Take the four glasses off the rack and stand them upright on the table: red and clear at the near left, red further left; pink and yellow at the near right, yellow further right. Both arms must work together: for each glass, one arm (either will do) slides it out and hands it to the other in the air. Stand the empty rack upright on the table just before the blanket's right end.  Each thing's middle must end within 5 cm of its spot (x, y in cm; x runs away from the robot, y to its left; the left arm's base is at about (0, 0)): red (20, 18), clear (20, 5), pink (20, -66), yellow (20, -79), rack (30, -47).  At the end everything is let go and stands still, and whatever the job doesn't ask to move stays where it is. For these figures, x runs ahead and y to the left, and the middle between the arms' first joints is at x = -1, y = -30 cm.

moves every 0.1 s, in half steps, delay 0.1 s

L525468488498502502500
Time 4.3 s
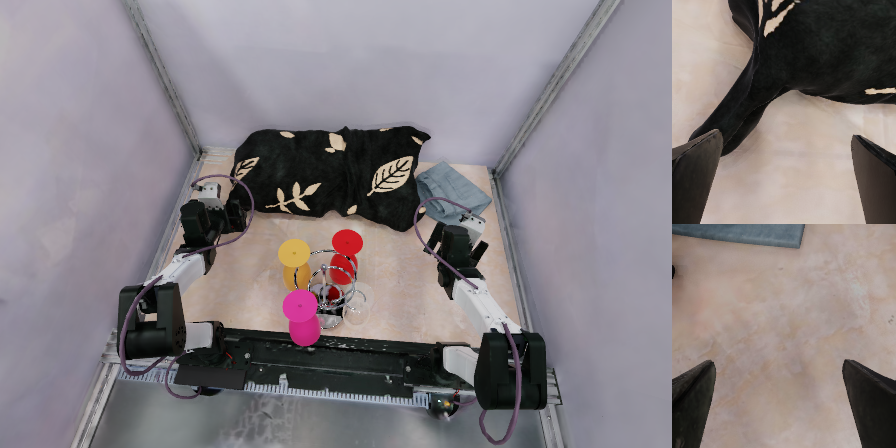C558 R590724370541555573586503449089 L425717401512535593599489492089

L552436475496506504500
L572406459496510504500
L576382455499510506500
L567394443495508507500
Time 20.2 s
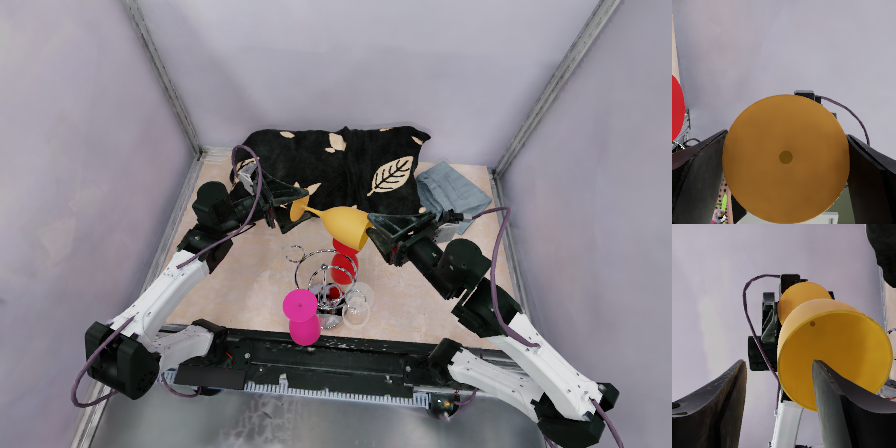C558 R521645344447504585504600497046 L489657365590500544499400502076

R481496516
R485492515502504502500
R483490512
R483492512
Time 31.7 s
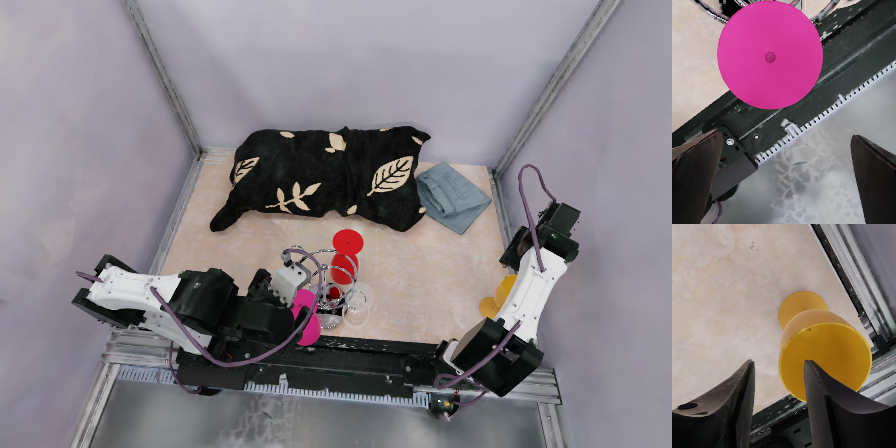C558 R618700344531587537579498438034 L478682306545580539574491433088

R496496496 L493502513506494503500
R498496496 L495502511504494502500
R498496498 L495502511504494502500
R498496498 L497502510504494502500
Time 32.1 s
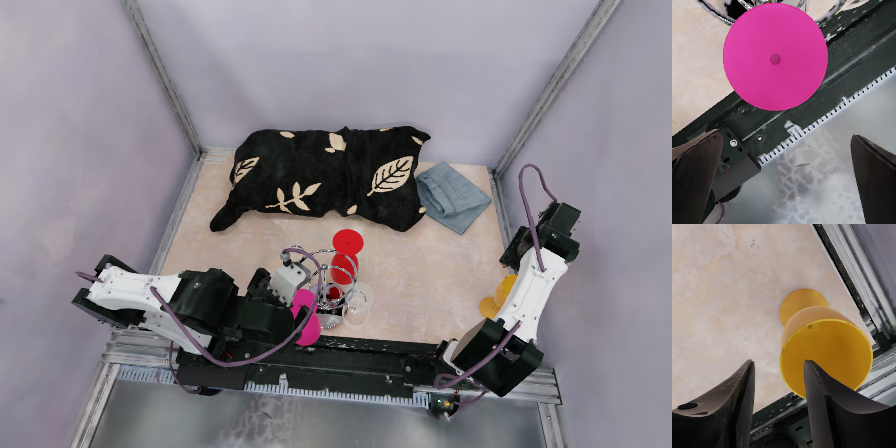C558 R618700343531588537578499438034 L478682306545580540574493433088

R500496498 L497502508504496502500
R500496498 L497502508504496502500
R500496498 L497502508504496502500
R500496498 L497502508504496502500
R500496498 L497502508504496502500
R500496500 L497502508
R500496500 L497500506
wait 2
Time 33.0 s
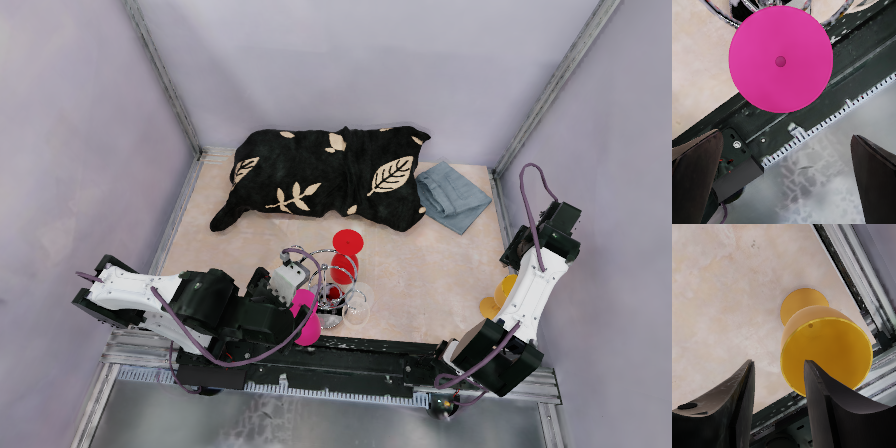C558 R618699343531588537578499437034 L477682307544580542574494433088

hold
hold
L515524511496498496500
L528546521493498493500
L530548519493498491500
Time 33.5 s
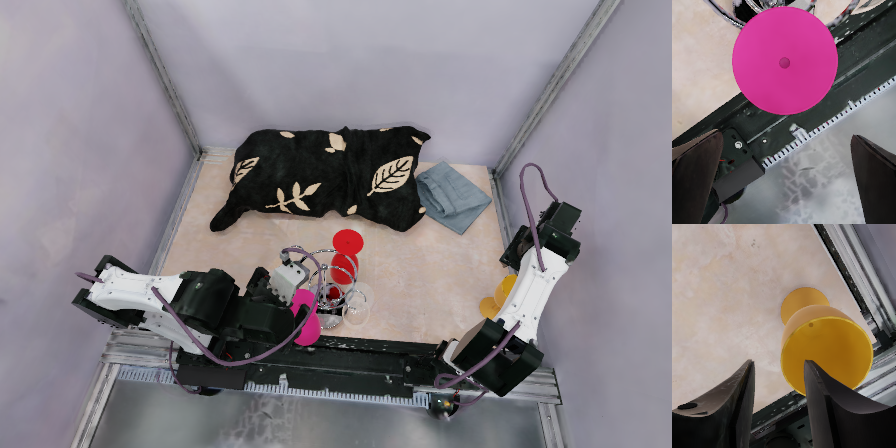C558 R618699343531588537578499437034 L477684309542580543576495435088

L544536514491506489500
L553522507491512487500
L549518505493512489500
L545512506493512493500
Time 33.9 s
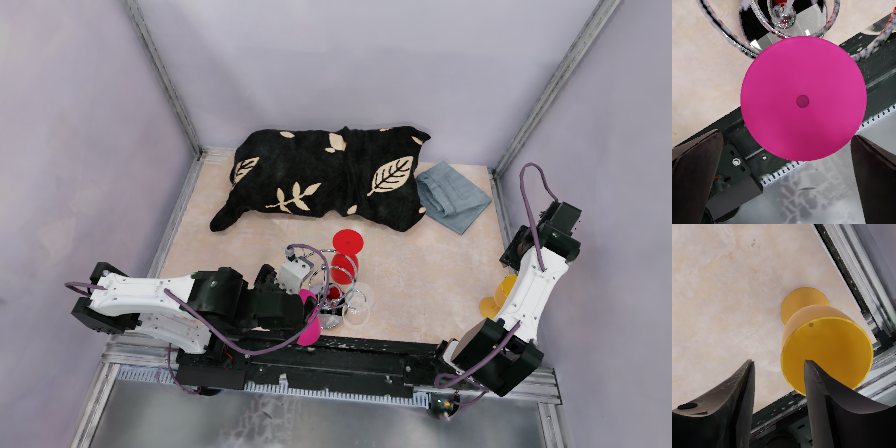C558 R618699343531588537578499437034 L480692314540580545579494439088

L545504504495514492500
L543502506493512495500
L539502504495512494500
L536502501493512495500
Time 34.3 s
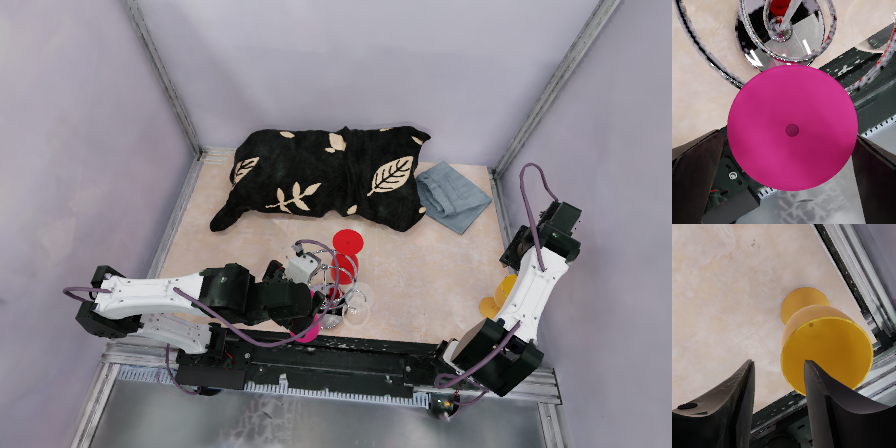C558 R618699343531588537578499437034 L483693318541580545579494439088

L534500499495512494500
L522500498498512496500
L514498497500512498500
L507498493500510498500
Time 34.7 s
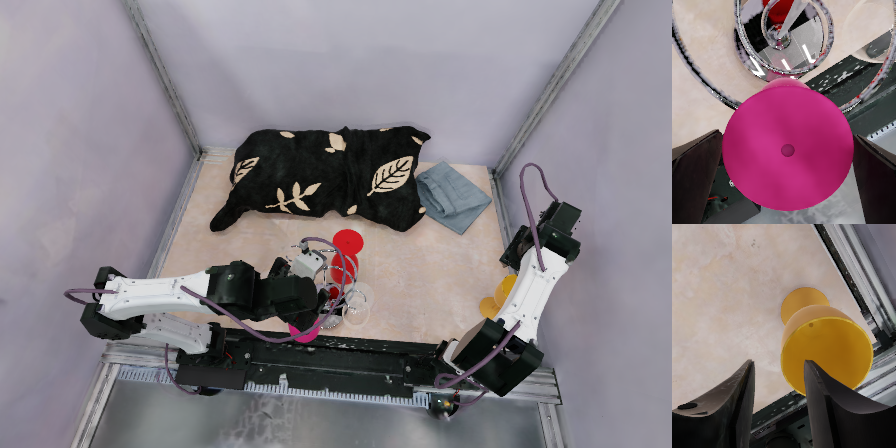C558 R618699343531588537578499437034 L485694319541580544578495438088

L507498493498508498500
L507498493498508498500
L507498493498508498500
L507498493498508498500
L509498493498508496500
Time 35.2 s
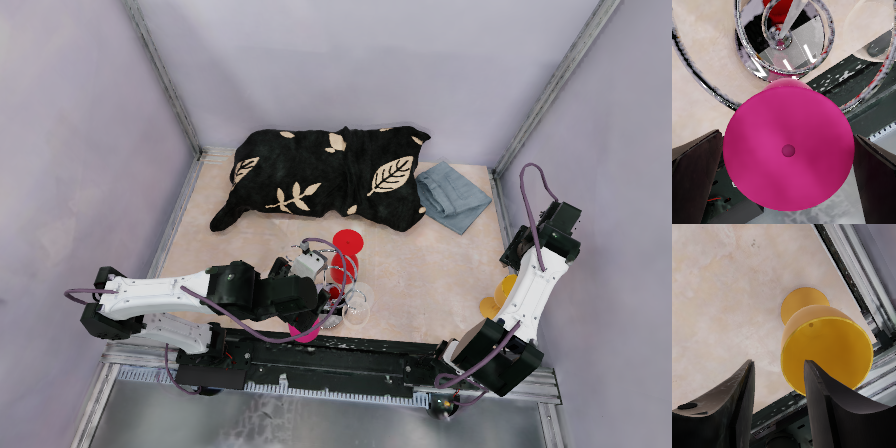C558 R618699343531588537578499437034 L485694319541580544577496437088

L509498493498508496500
L509498493498506496500
L509496493498506496500
L509496493496504496500
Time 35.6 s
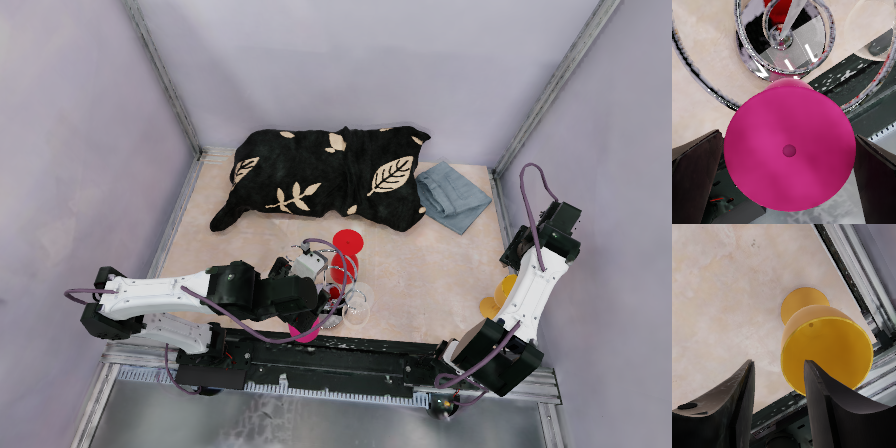C558 R618699343531588537578499437034 L485694319541580544577496436088

L509496493496504496500
L509496493496504496500
L509496493496504496500
L509496493496504496500
L509496493498504496500
L510496495498504496500
L508496497
L508496497
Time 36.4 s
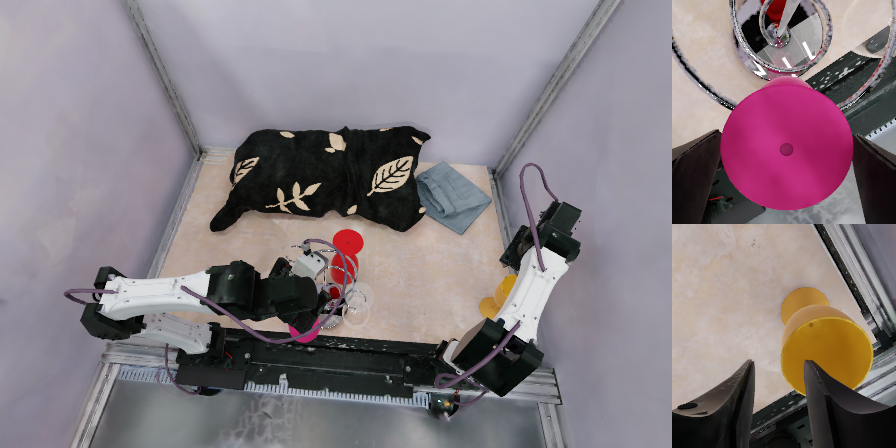C558 R618699343531588537578499437034 L485694319541580543576496435088

L506496497
L506496499
L506496499500502496474
L506496499500502496474
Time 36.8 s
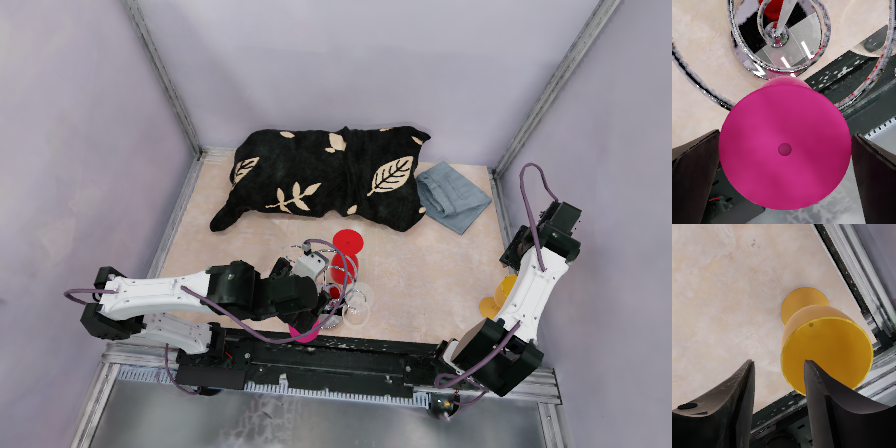C558 R618699343531588537578499437034 L485694319542580543575495435082

L506496499500500496480
L506496499500500496485
L506496499500500496485
L506496499500500496485
R470490505509496507500 L507476491499498492490
R442480507516494517500 L511458485501496488490
R438478508518494516500 L511454485501496488490
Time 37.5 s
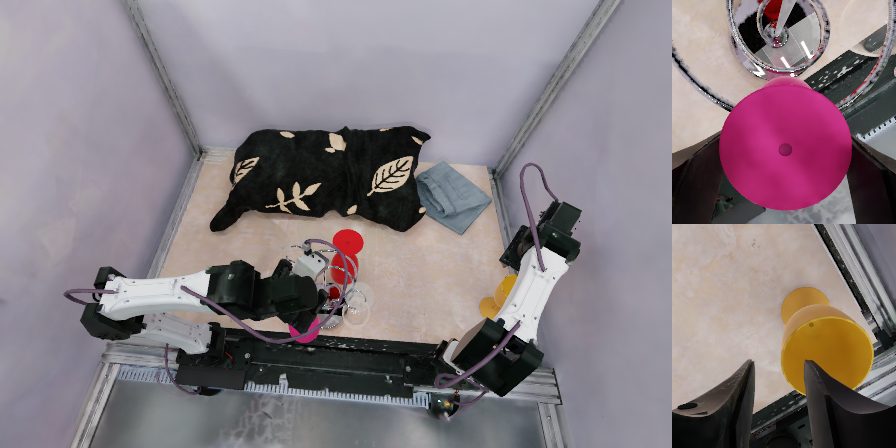C558 R617699343530588537577500437034 L486694318542580542575495434077

R422470507522494522500 L504456482501494490490
R414466508525494526500 L492468483502492496490
R402464509525494532511 L478474476502492498490
R396464510525492536511 L467472471502492496490
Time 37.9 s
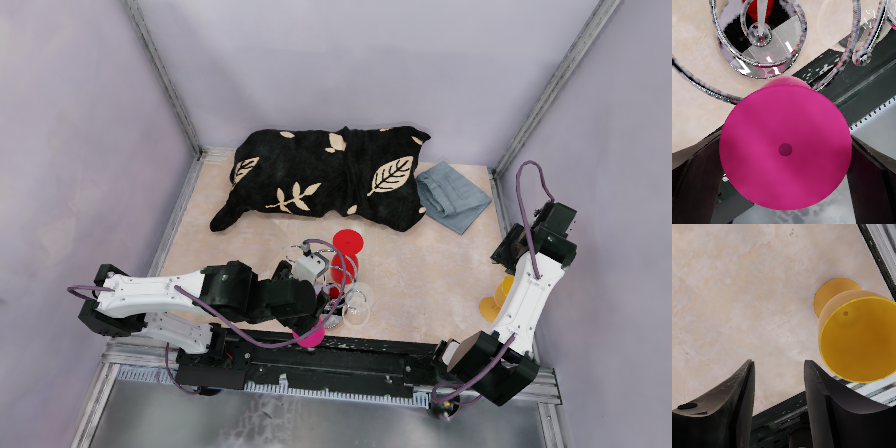C558 R606695345520586547578515440036 L487689313546579540574491433077

R394462508526492538508 L461472470504490496490
R396462506524494538500 L459470468502490496490
R396462504524494540500 L459470466502490496490
R398464502522492540500 L459474468504488500490
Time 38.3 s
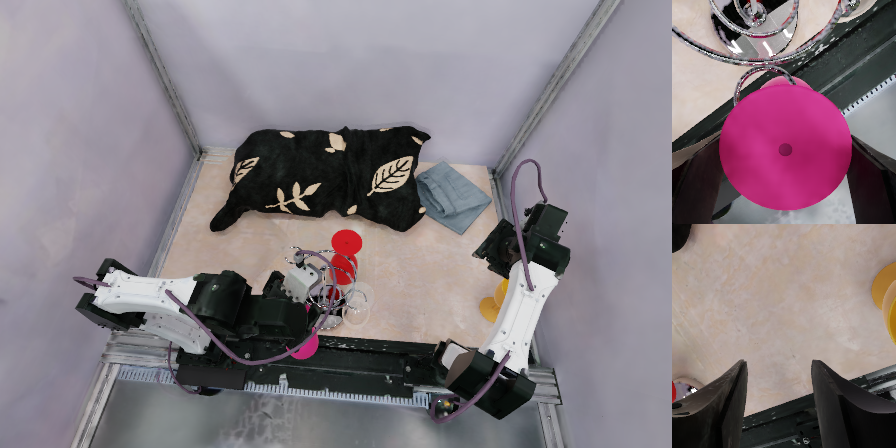C558 R593690346506582557576533444044 L483687306546580539573490432077

R402462503522492540500 L463464467493486489490
R404464505522492540500 L469450469480484478490
R406462505522490540500 L484438481471480465490
R408458503524490540500 L493430489464482459490
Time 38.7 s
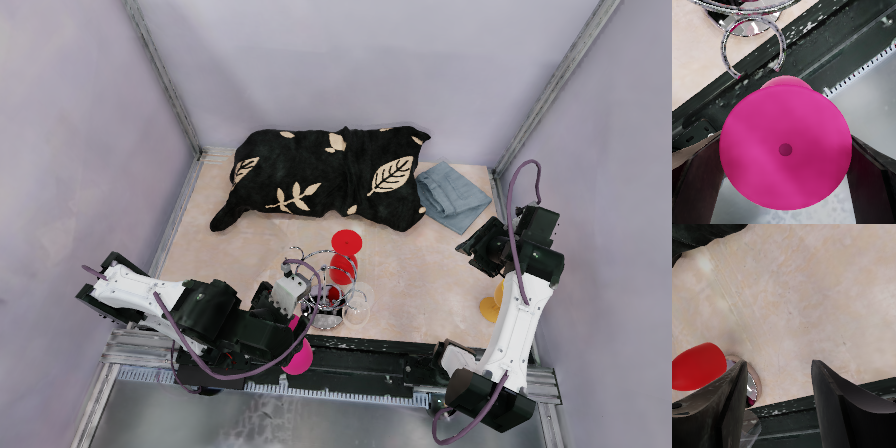C558 R582685347493576564572548450044 L479683300549580535574484434077

R412458500522490540500 L503436494462486457490
R414456502522490540500 L515442493462490457490
R418456502520488540500 L524440500464490455490
R420456502520488540500 L526438502465490453490
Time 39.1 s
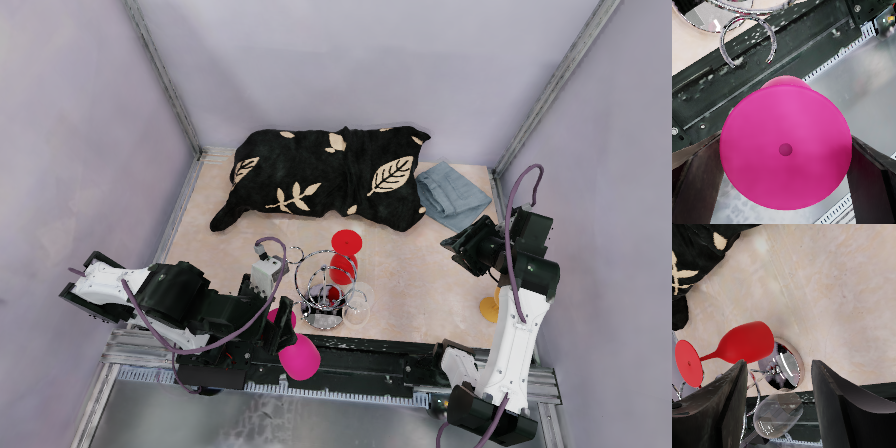C558 R569676346477566572563566460044 L478673301564572526571455446077

R424456499520486540500 L525438510467490453490
R425454497520486540500 L524438516471490452490
R427448495520486540500 L520434524475490450490
R429446493520484540500 L519432526479492448490
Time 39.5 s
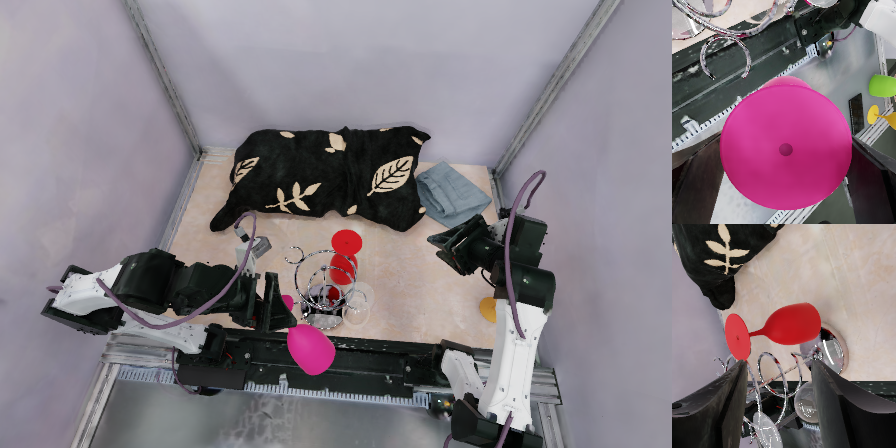C558 R559669345464555576553579468044 L479665306576561524565434461077

R433444492520484540500 L517430529481492448490
R437444492520484540500 L517428531485492447490
R439440490518482540500 L519428530487492445490
R441438488518482539500 L519428532487492445490
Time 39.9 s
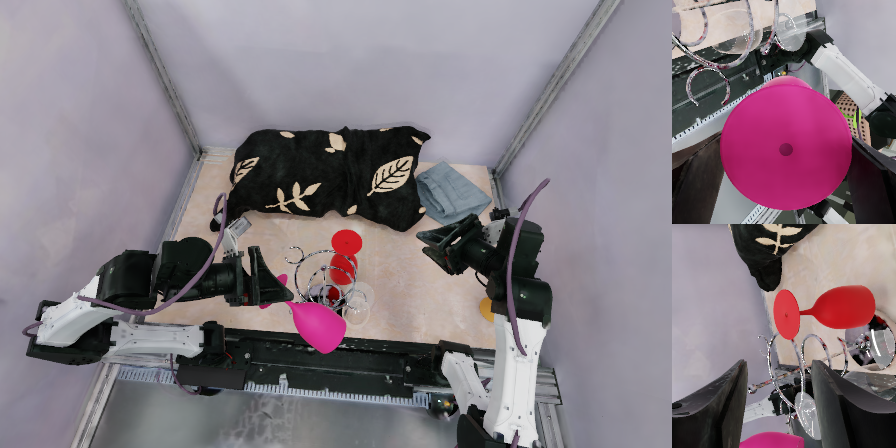C558 R551662343453543577541588477044 L478659313583548530555421474077

R442436485518480539500 L518430537489494445490
R444436483520480538500 L518426540491494443490
R451436489518484537500 L518428544493496442490
R455434490518486537500 L518428544495498442490
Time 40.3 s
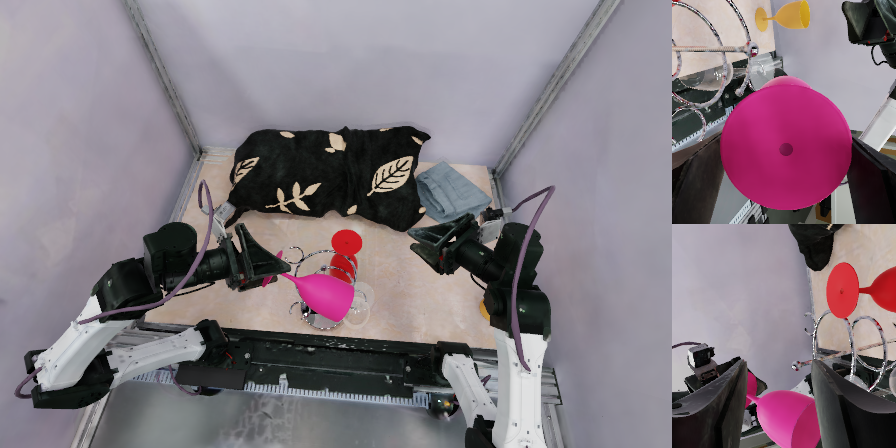C558 R543653340441527576527595486044 L478654324586532540541410486077

R457434490519486534500 L521428554493502444490
R461440494517488533500 L523432556493504446490
R470450497515492527500 L522438544496508454490
R470458503512494523500 L530446537498512460490
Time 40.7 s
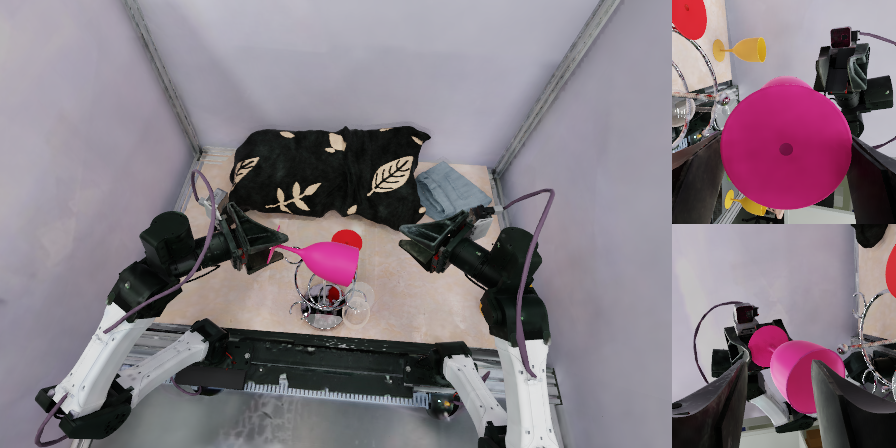C558 R535643336431511571510599494044 L479648337587515548519402495077

R473468509512498519500 L529452531499514466490
R475476510509498515500 L527456530499512470490
R481482512509500513500 L521460528500508474490
R485484515507502511500 L518464520502508478490
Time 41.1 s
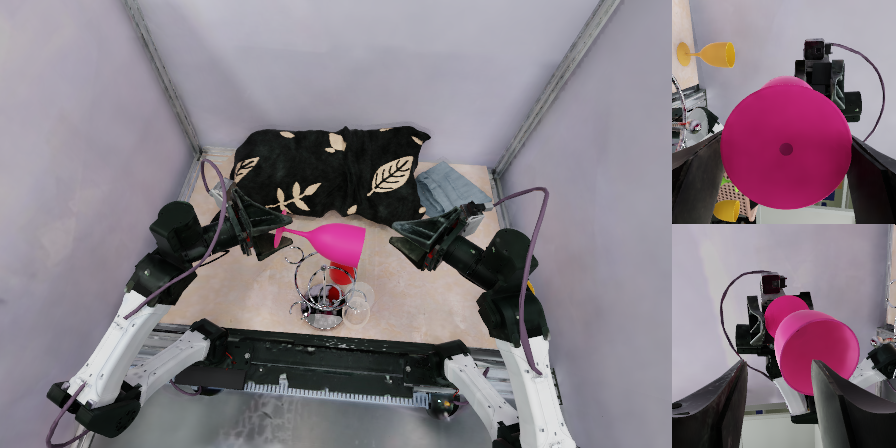C558 R531638335427504568503600497044 L482645343589506545508400498077

R489492515507502507500 L513468509502506482490
R493496513505502506500 L509478505503504488490
R497500512 L504490502501502494490
R497502508 L504500504500502496490
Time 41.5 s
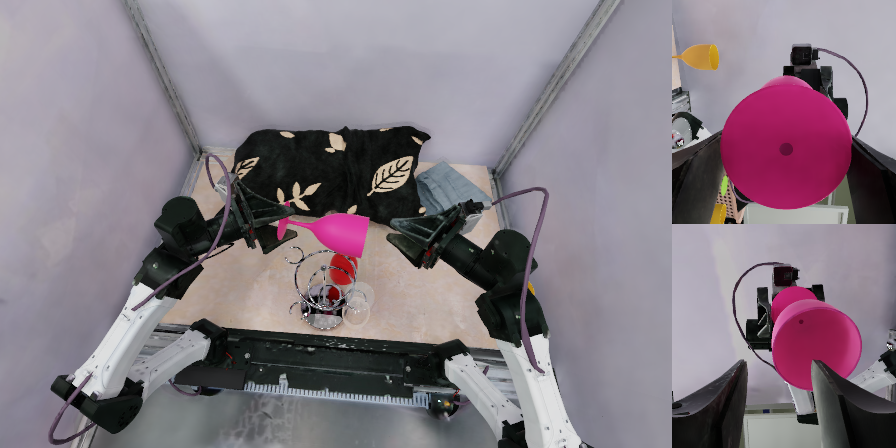C558 R530637335427501569500600498044 L483643345590503544504400498077

R497500506 L505508506496500500490
R496500504502498500500 L505510506
R496500504 L503506506
R496500504 L502504504
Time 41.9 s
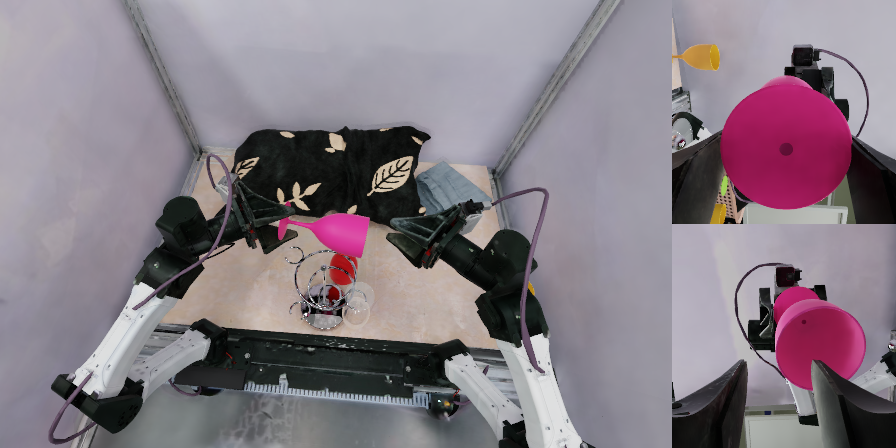C558 R530637336427501569500600498044 L483644345590503544504400499077

R496498502 L502504502
L502504502
L502504502
L502504502
L502504502
L502504502
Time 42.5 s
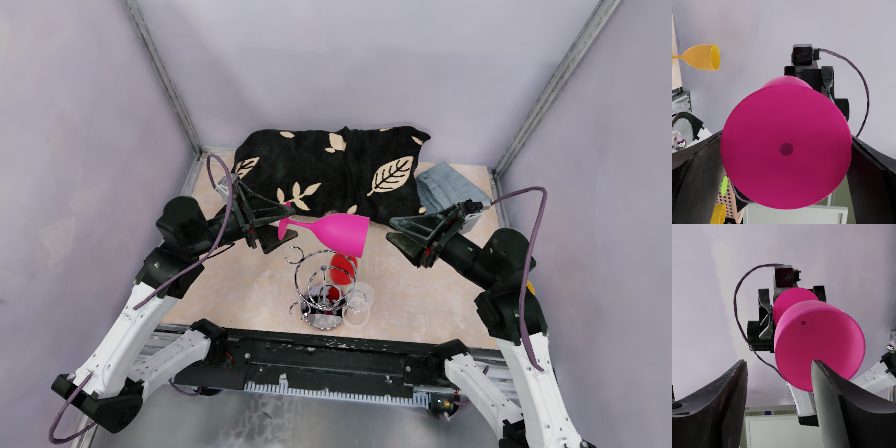C558 R530637336427502569500600497044 L483644345589503544504400499077

hold
hold
L502496502
L502496502
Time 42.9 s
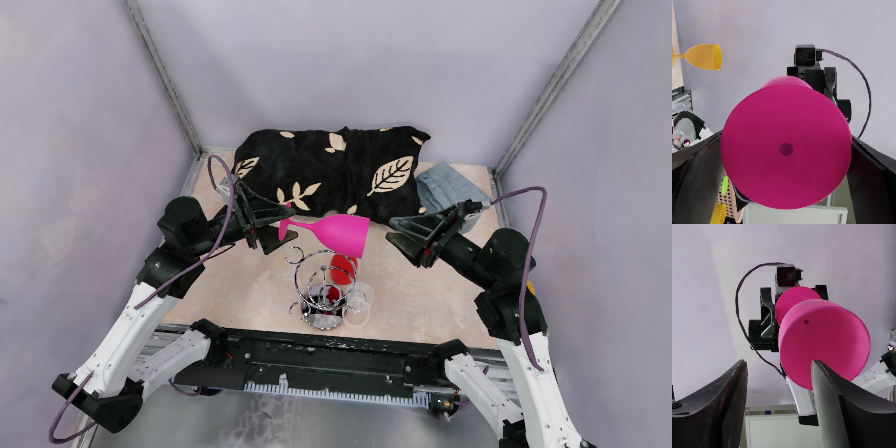C558 R530637336427502569500600498044 L483645346589504544505400500077

L502494502
L502494500
L500494500
L500492498
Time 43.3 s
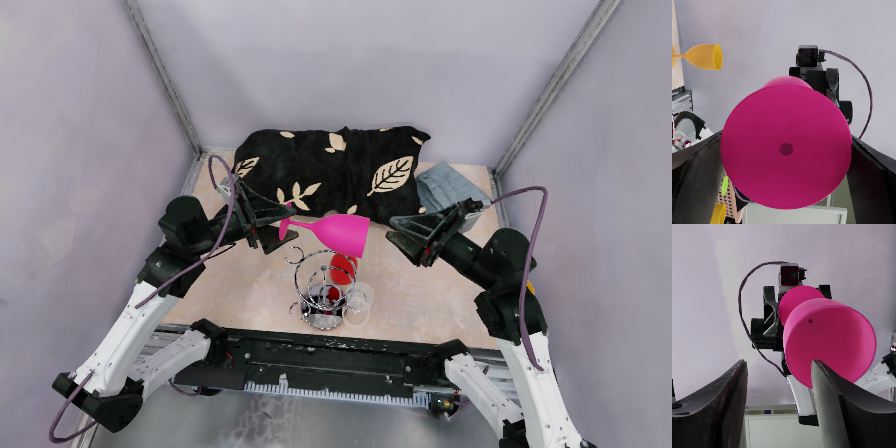C558 R530636336427500569499600499044 L484646346589504544505400500077

R500504502 L500492498
R500504502 L500492498
R475512508500500502500 L500492498
R455518514503498506500 L500492498
R450524519503500506500 L500494498
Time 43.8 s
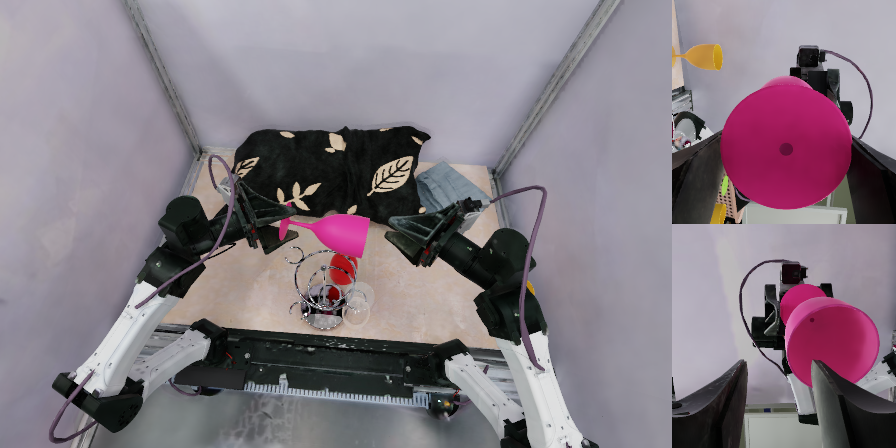C558 R527636335425499567499600500044 L484646346589504544505400500077

R459516530501506506500 L500494500
R471498531501512506500 L500494498
R476486524503512506500 L500494498
R481488516502510504500 L500494498
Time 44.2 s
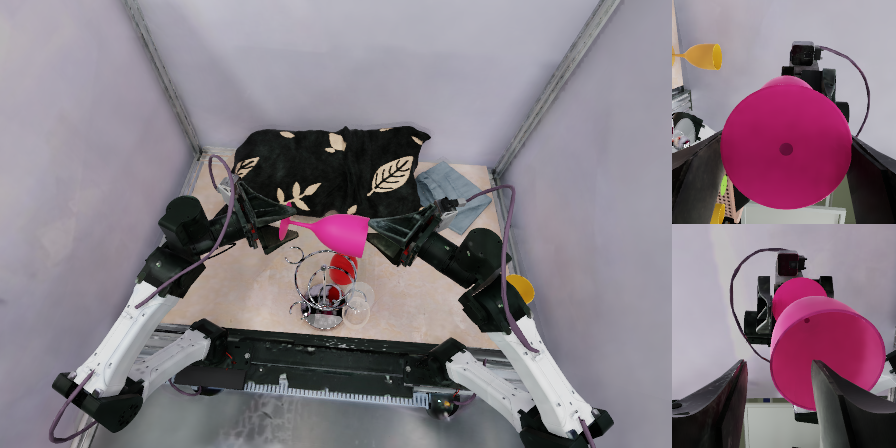C558 R519639337423498564498600501044 L484645346589504544505400501077

R489488515502510504500 L500494500
R493486513502508504500 L500494498
R493486511504508504500 L500494498
R491486509504506504500 L500494498
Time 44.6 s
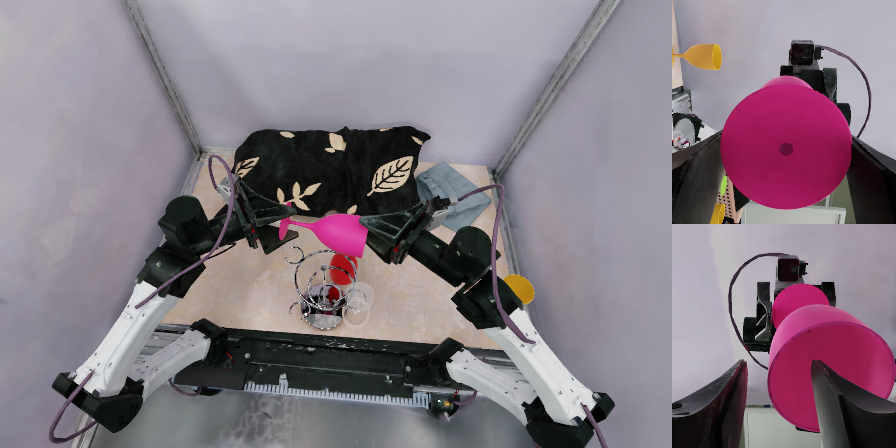C558 R515639338425498566498600501044 L484645346589504544504400501077

R492486505504504502500 L500494500
R498490502500504502500 L500494498
R502494500496502500500 L500494498
R506490497 L500494498
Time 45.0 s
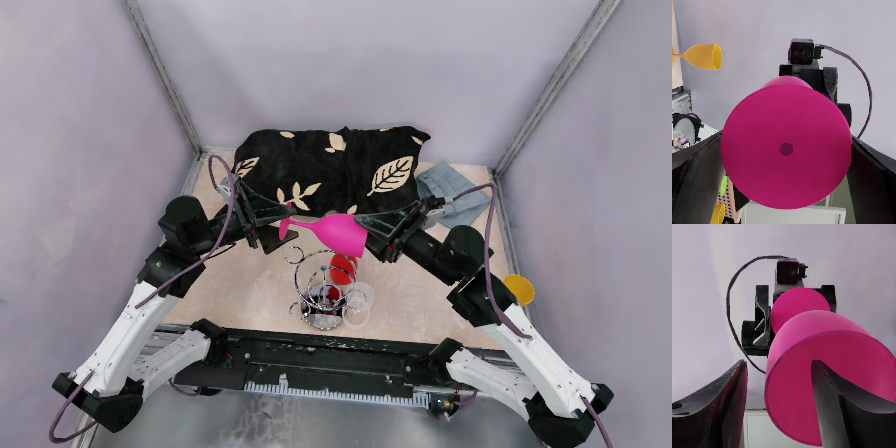C558 R513639339425498566498600501044 L484645346589504544504400501077

R506490497 L500494498
R506490497 L500494498
R506492497 L500494500
R506492497 L500496498
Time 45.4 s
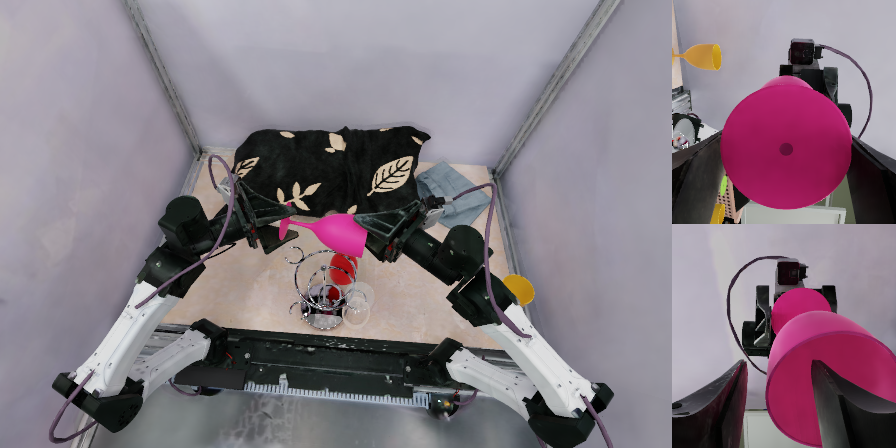C558 R513639339425498566498600501044 L484645346589504544504400500077

R508492495 L500496500
R508490495
R508492495
R504498498
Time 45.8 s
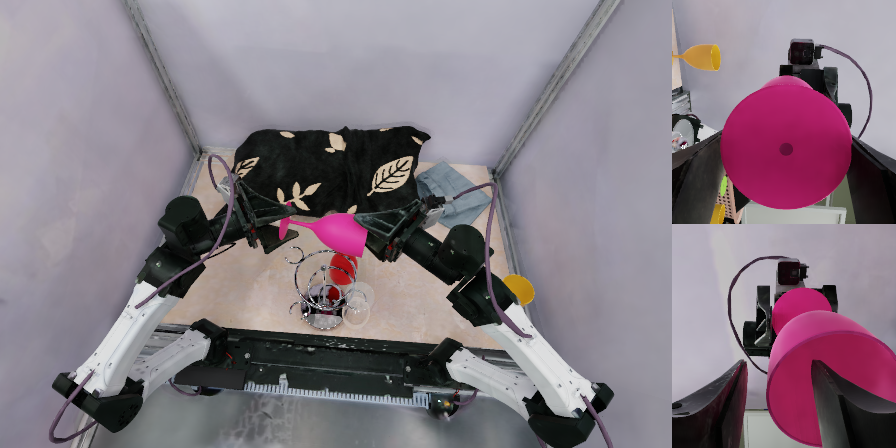C558 R513638339425498566498600502044 L484645346589504544504400500077

R506498497
R504498500
R506498497
R506498497
R506496497
R504498498
R504498500
R506498497
R506498497
R506496497496500502460
R504498498496500500460
R504498498496500500469
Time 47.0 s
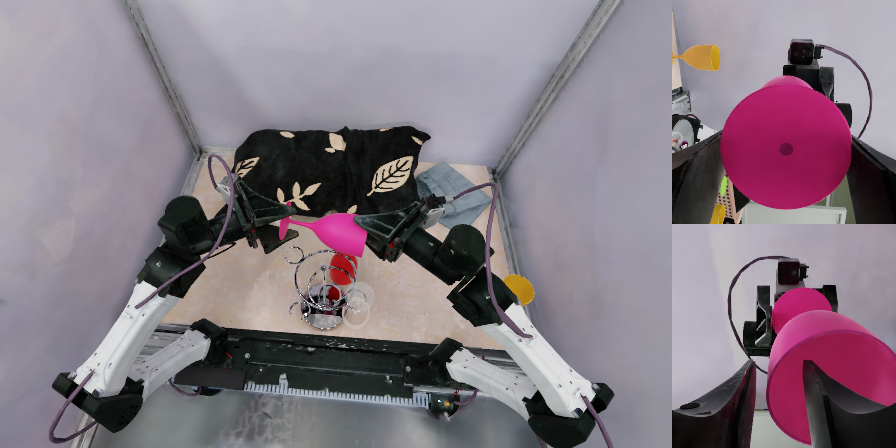C558 R513638339425497567498600501019 L484645346590504544504400500077

R504502500496502500495
R506502499498502498495
R506502499498502498495
R504504500 L500498498500500500514
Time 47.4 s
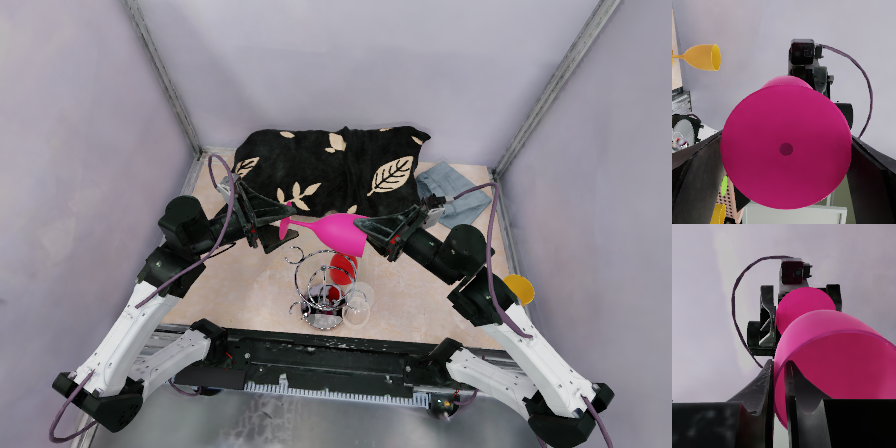C558 R513637339425497567497600501006 L484645346590504544504400500077

R504504498 L500498498500500500512
R504504498 L500498498500500500511
R504502500
R504504500
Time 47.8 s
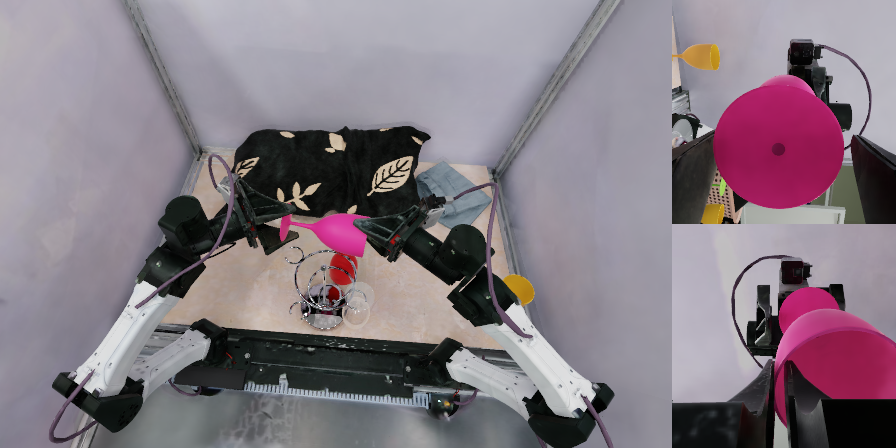C558 R513637339425497566497600501005 L484645346590503544504400500088

R504504500
R506502499
R526492494506502495496 L471490495502502500500
R547480488511504491496 L443480491506504499500
R547482486511504491496 L445480489506506499500
R555492489508508477496 L445478493506508499500
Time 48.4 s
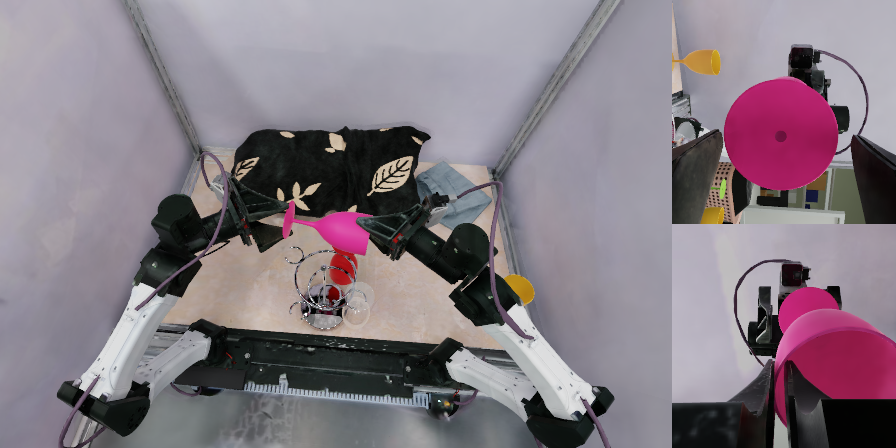C558 R516636340427497568498600503005 L478643348588502548503400499088

R555506491505508463496 L452488501502512502500
R564512496502512454496 L451510497496512502500
R572520495501514448496 L458526484492514503500
R566540494497512442496 L485528469492520503500
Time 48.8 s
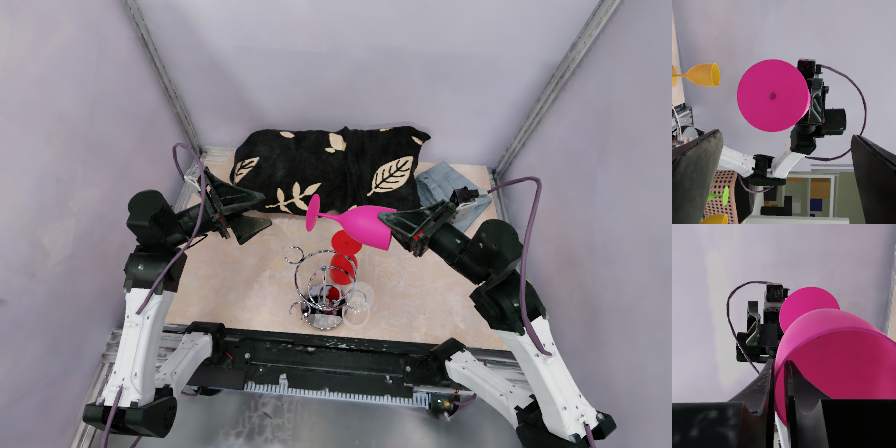C558 R526632340433502574512599508005 L468640350587500550503400496088

R564554494492512440496 L499526470492518503500
R564564492490510439496 L503530492490510503500
R565566488488508439496 L499534512488502503500
R565574488486508439496 L498534516486498501500
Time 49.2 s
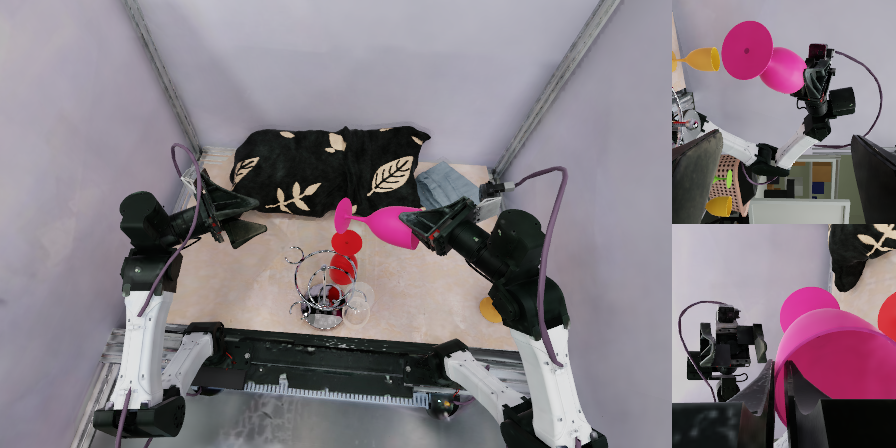C558 R537636341444518581538593505005 L467640346590500544503400494088

R563580486484506439496 L498532516486498501500
R559592488480502442496 L498532516486498501500
R562598492479504444496 L500532516486498501500
R550578493484502455496 L499532514486498501500
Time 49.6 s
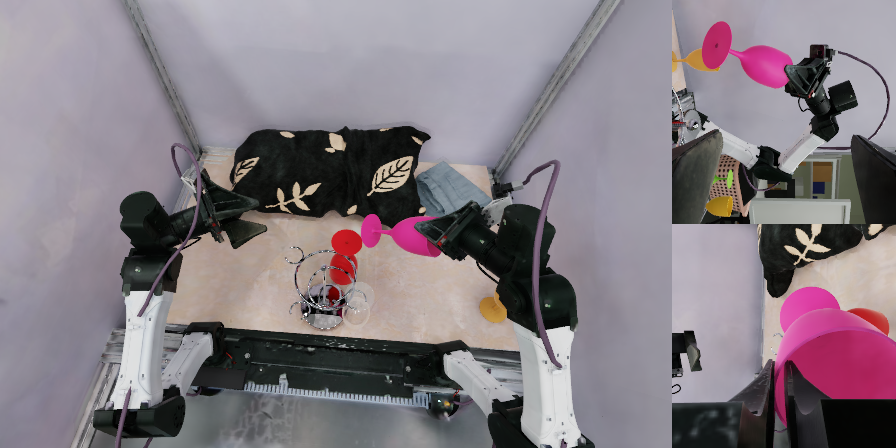C558 R548647342458540581564577496005 L467640346590500544503400494088

R548578493482500458496 L497532514486500501500
R548582493482498458496 L499532514486500501500
R546578496480500464496 L499532514486500501500
R548588497476498462496 L499532514486498501500
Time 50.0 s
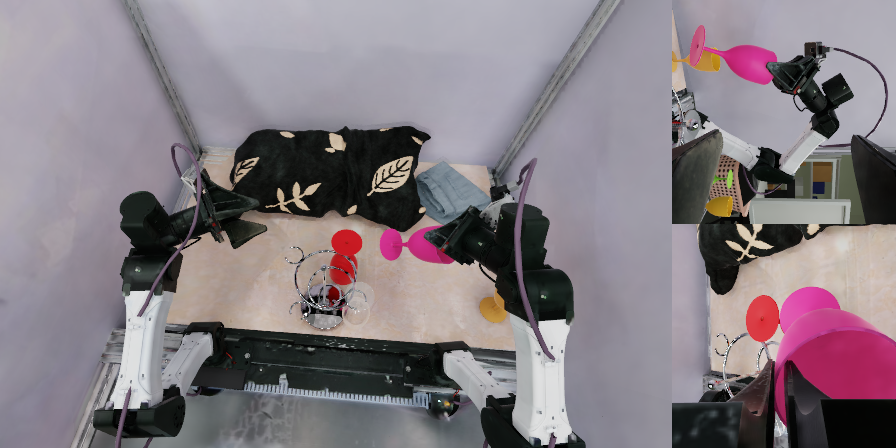C558 R554656342467552579577563491005 L467640347590500544503400494088

R550598495472498460496 L499532514488498501500
R548594495475498464496 L499532514488500501500
R549598491472496462496 L499532514488500501500
R555596489472496462496 L499532512488500501500
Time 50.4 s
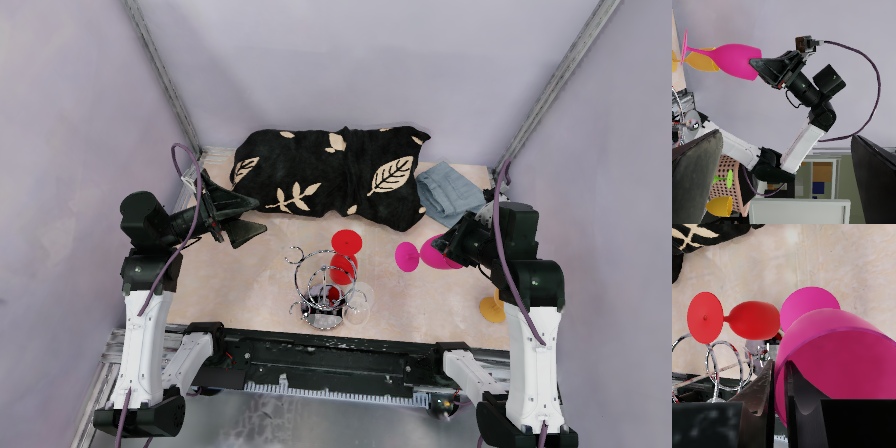C558 R560667343476564573587548486005 L467640347590500544503400494088

R551588489475496464496 L499532514488500501500
R558590493474496462496 L499532514488498501500
R560588496476494462496 L499532514488498501500
R556580499479496466496 L499532514488498501500
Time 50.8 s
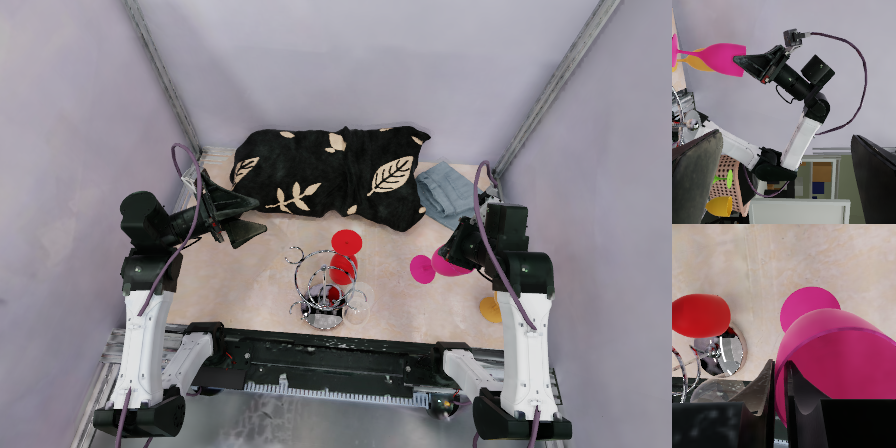C558 R566677344485573567593533484005 L467640347590500544503400495088

R558580497481496466496 L499530512488500501500
R558580495481494466496 L499530512488500501500
R560584494481496466496 L499526510488500501500
R558588495483496467496 L499524510490500501500
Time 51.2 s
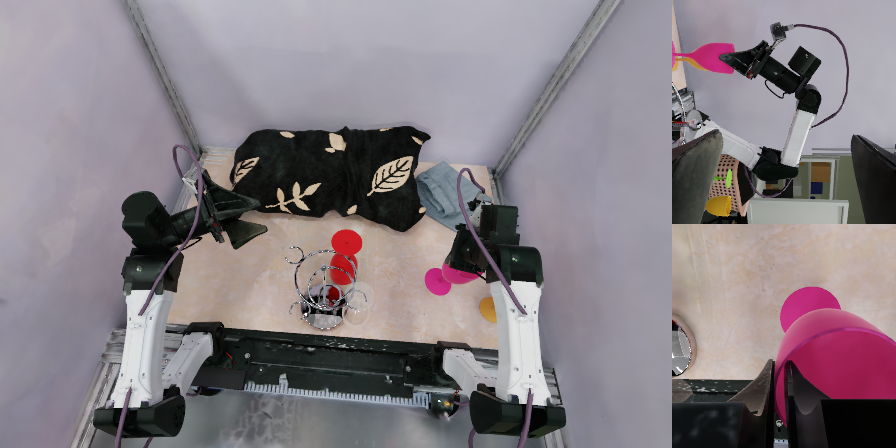C558 R574690343496582557598515485005 L467641347590501544503400496088

R556590495485496469496 L499524510490500501500
R554592495485496471496 L499524510490500503500
R542562496492498479496 L499522510490498503500
R528556497497498486496 L499522510490498501500
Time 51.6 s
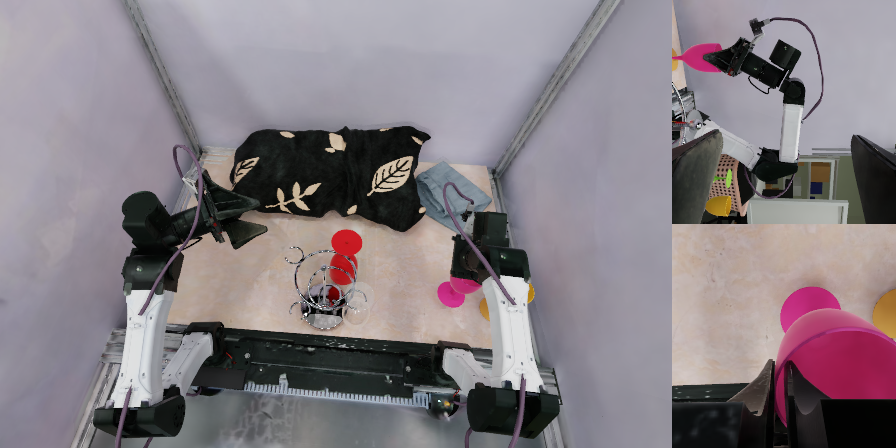C558 R581704342505587549599501487005 L467642347590501544503400496088

R516558500501500492496 L499520508492500501500
R510566497 L499518508492500501500
R508562495 L499518508492500501500
R506548497 L499518508492498501500
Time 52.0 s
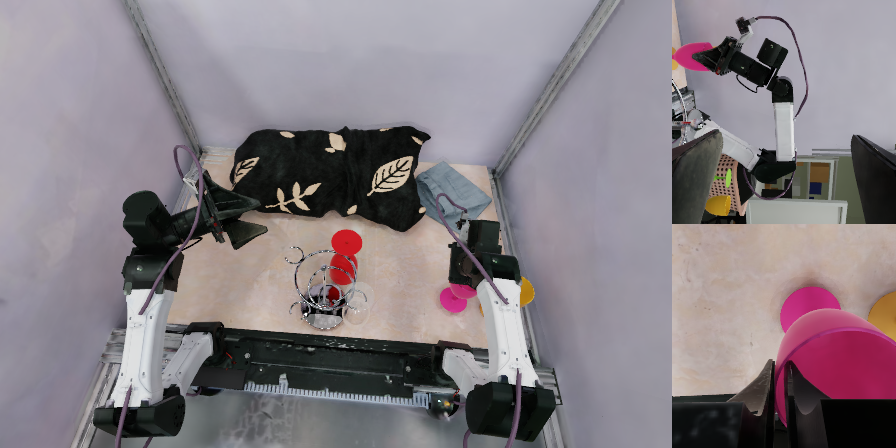C558 R582711342507587548599499488005 L467642347590501544503400497088

R506542497502502500496 L499518508492498501500
R505534493 L499518508492500501500
R503530490 L499518508492500501500
R503530490496502500530 L499518508492500501500
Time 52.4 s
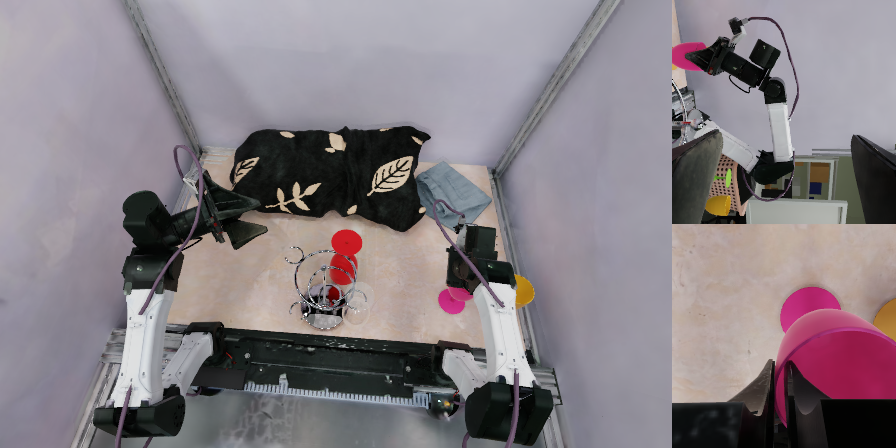C558 R582715342507586550599499488005 L467642347590501544503400497088

R503530492496502500530 L499518508492500501500
R503530490494502501526 L499518508492498501500
R503520490494502501500 L499518508492498501500
R503518488 L499518508492500501500
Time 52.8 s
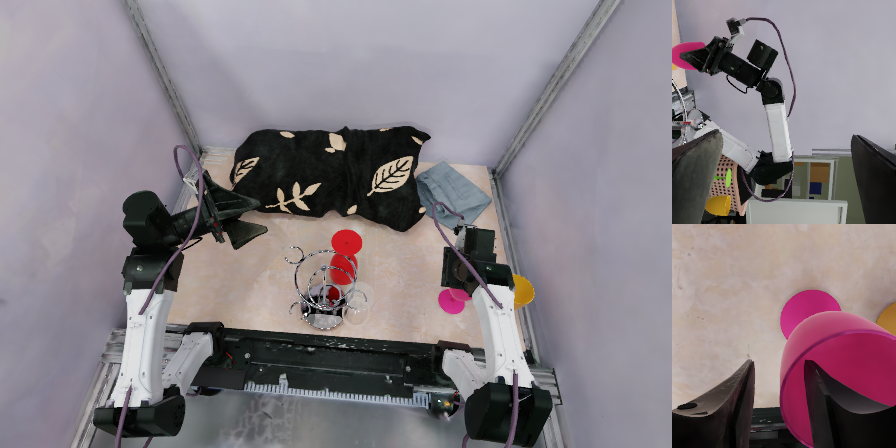C558 R582717343507586551599499488034 L467642347590501544503400497088

R503518486494502501500 L499518508492500501500
R503518486494502501500 L499518508492500501500
R503518486494502503500 L499518508492500501500
R503518486492502503500 L499518508492498501500
R500488484492502503500 L499518508492500501500
R500458482492502501500 L499518508492500501500
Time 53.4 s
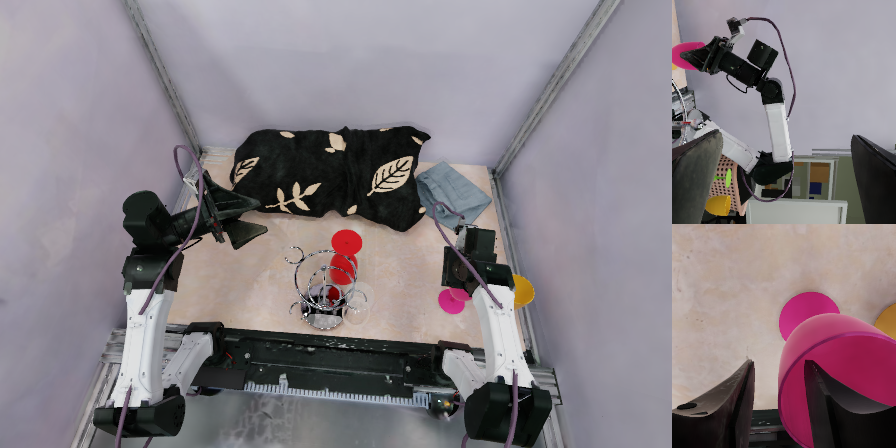C558 R582717343508586551599499488034 L467642347590501544503400497088

R498428482492502501500 L499518508492500501500
R498436482492502501500 L499518508492500501500
R498440474488504503500 L499518508492498501500
R495446466484504503500 L499518508492498501500
